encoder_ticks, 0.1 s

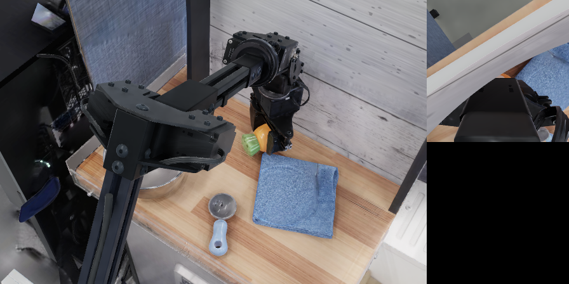R joints 8 38 -12 3 60 37, 417 57 31, -1 0 -100, -51 -86 1, 37. Camera 2 -150 625, 48 35 -80, 59 -81 0
2140,2476,1910,2084,2729,2466,37

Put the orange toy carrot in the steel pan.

2143,2442,1905,2082,2766,2470,26
